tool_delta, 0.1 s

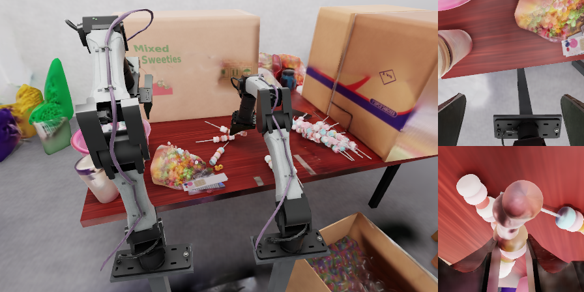R 61 563 909, -13 99 12, -8 11 -99, 22. L -252 328 623, -5 89 46, 99 1 10, 87. Camera 637, 0 58 82, 100 0 0

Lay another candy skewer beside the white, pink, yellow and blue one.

R500500500500500500498 L500500500
